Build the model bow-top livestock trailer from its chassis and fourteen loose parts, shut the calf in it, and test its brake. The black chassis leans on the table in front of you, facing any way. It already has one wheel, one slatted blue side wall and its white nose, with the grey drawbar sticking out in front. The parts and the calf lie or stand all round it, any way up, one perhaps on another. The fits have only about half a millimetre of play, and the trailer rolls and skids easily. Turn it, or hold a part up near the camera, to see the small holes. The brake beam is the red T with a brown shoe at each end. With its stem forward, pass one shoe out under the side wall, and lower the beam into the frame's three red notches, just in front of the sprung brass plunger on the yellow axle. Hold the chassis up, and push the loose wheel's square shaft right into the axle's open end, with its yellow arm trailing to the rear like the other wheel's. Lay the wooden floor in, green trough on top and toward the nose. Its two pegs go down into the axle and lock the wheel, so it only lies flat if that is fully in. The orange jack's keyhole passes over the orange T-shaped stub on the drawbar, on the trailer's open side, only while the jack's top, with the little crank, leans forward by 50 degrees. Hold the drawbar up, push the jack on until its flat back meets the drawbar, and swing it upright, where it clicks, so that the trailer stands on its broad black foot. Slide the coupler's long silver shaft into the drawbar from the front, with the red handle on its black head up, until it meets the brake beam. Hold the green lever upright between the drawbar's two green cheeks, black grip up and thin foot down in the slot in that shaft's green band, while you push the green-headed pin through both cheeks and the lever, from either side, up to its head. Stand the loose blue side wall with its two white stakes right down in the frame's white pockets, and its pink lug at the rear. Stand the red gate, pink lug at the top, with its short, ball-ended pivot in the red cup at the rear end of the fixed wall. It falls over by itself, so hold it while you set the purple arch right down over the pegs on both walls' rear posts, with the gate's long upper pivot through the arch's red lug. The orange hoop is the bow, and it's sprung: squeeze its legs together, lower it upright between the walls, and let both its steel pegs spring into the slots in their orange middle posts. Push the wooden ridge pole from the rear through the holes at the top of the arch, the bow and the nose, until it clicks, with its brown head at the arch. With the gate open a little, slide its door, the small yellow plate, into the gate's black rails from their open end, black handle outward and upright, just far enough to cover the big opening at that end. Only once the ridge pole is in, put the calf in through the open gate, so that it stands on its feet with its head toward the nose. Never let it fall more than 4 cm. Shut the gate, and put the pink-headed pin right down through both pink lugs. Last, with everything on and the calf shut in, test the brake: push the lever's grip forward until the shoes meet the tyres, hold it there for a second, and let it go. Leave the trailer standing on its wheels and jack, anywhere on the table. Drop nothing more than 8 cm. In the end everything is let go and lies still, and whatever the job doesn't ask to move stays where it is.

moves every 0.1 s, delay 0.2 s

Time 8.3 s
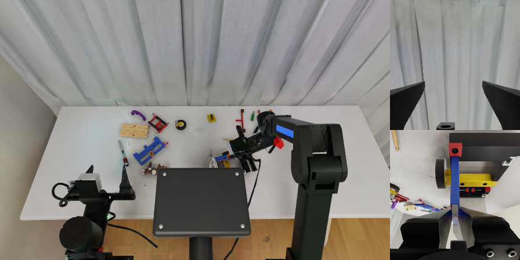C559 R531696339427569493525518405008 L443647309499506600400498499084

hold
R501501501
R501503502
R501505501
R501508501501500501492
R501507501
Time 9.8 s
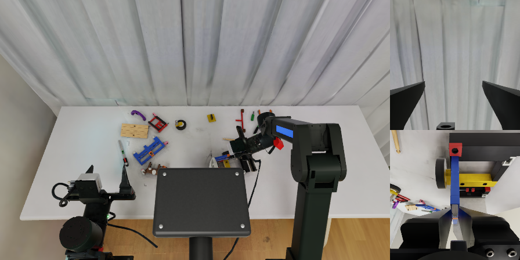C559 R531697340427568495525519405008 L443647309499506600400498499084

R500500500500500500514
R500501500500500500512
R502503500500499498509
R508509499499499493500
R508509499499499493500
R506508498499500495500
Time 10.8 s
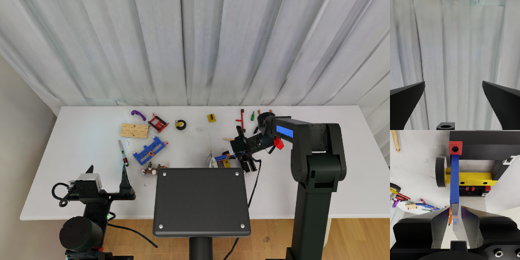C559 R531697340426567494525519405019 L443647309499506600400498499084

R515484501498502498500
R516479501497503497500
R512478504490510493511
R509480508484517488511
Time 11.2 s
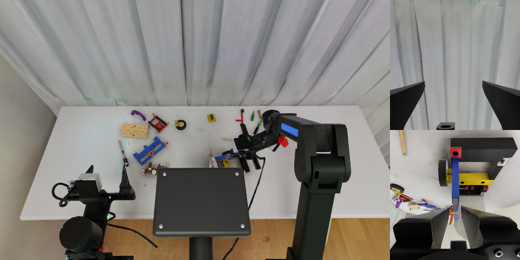C559 R535693341427568495523518404019 L443647309499506600400498499084

R509484515480526484507
R511487519478532482500
R515493525480538482500
R517498528482540483500
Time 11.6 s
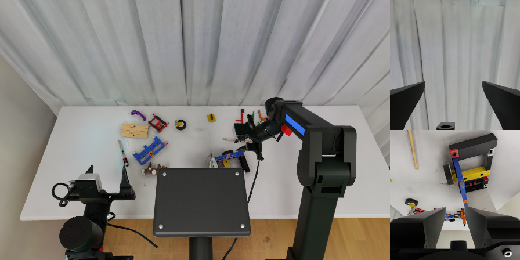C559 R539686346439579498502499400030 L443647309499506600400498499084

R518506530484542484500
R518509531487543485500
R518514532491545486500
R517517533494545487500
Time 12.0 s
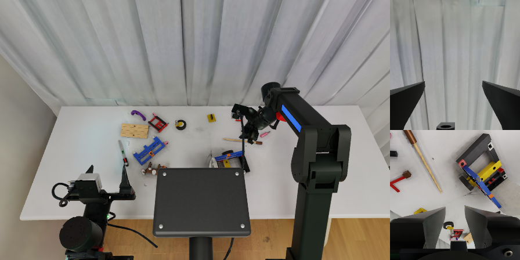C559 R546686357459591506453485413030 L443647309499506600400498499084

R516522533498546489500
R516524531501546490500
R513523527504541492500
R510521523506536494500
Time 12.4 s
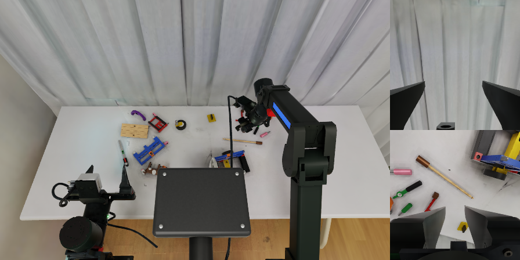C559 R552693367482597515412491453030 L443647309499506600400498499084

R507517518507528496500
R505514514506522497500
R504511511505517498500
R503510509505513498500
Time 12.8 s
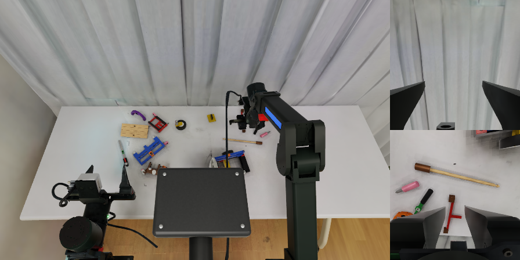C559 R555701372497597523400499492030 L443647309499506600400498499084

R502506507504507498500
R501502506503503498500
R501499505502501499500
R501500505
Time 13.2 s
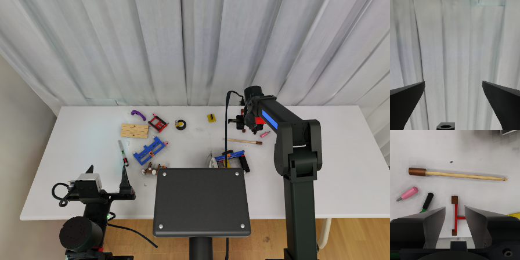C559 R556704373501597526400500505030 L443647309499506600400498499084

R501500504
R501500504
R501499504
R501500503
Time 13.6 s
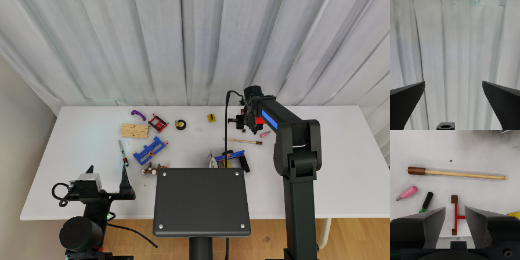C559 R556704374501596526400500506030 L443647309499506600400498499084

R500500502
hold
hold
hold
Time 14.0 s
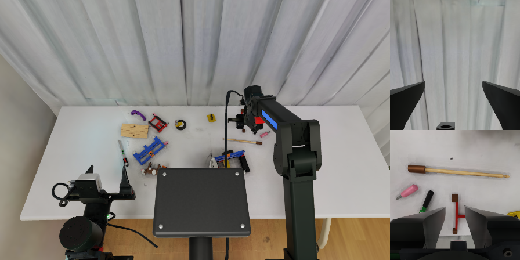C559 R556704375502596527400500506030 L443647309499506600400498499084

hold
R500507501
R501514502501501500500
R501512501
R501510501
R500510502
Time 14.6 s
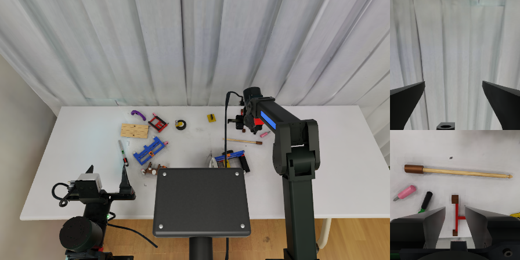C559 R556707375502596528400500506030 L443647309499506600400498499084

R501511501
R501507501
R500505502
R500506502
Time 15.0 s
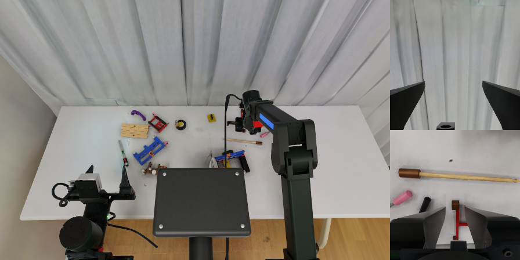C559 R556711375502596528400500507030 L443647309499506600400498499084

R501507502
R501506502
R500506502
R500503501500500500469
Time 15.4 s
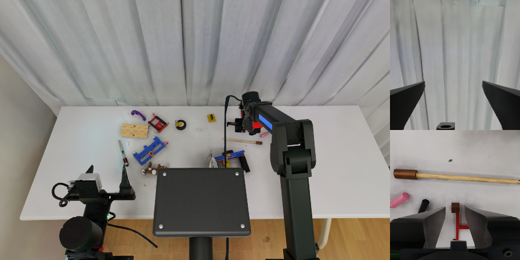C559 R556713376502596528400500507030 L443647309499506600400498499084

R501501500500500500469
R500501499500500500483
R500501499499500500488
R500501499499500500488
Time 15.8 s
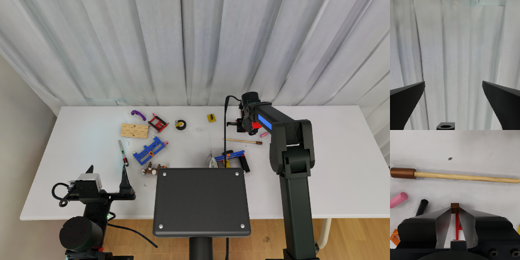C559 R556714377503596529400501507013 L443647309499506600400498499084

R500501498499500500488
R500501498
R500501498
R500501498
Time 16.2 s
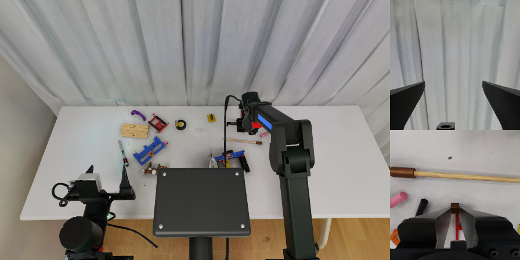C559 R556714377503596529400501507013 L443647309499506600400498499084

R500501498
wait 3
R500494499
R500487499
R502480497
R504474499
R512477486503498500490
R521484472503497500490
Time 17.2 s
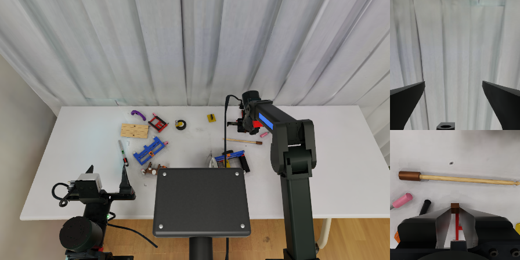C559 R556710375503597526400501507013 L443647309499506600400498499084

R525486458504496500490
R524484451506494500490
R516483446507493501490
R509484445507492501490
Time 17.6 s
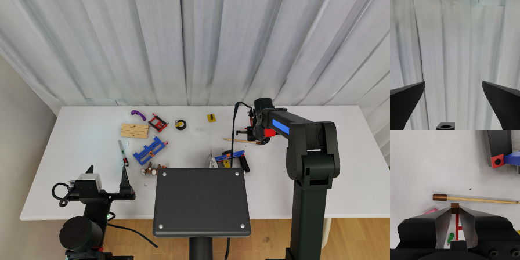C559 R565706358503597525400502505013 L443647309499506600400498499084

R501487442507491500490
R495488442507491500490
R485490444507491501490
R478492445507492501490
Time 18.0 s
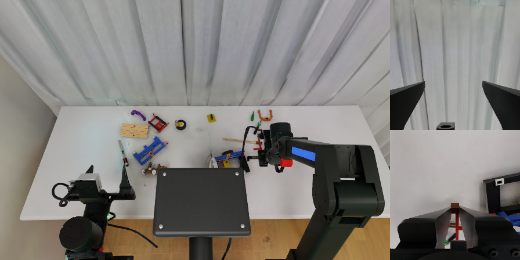C559 R569702332500596528400501497013 L443647309499506600400498499084

R462497453507491501490
R451500460507491501490
R445503483508492502490
R444505501507494502490
